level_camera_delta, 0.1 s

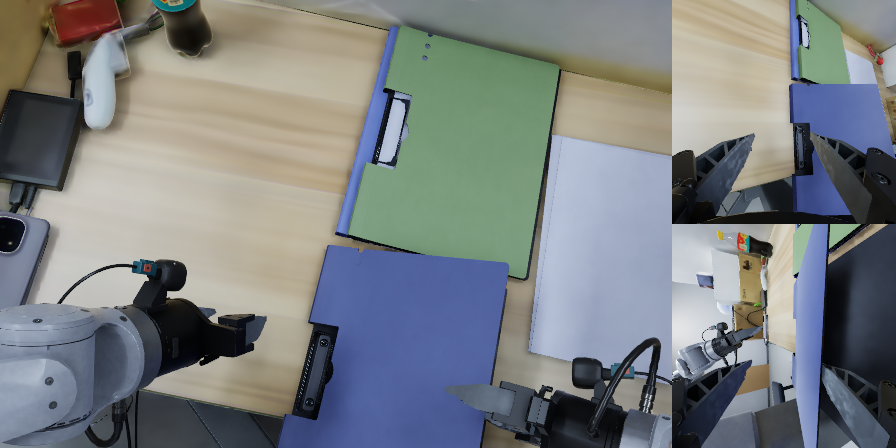R 134 747 68, -86 41 31, 40 91 -11, 75. L -111 765 152, 46 82 34, 89 -41 -22, 67. Camera 874, 0 94 33, 100 0 0

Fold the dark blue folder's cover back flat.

R474450510496485506501 L473452519503496476508
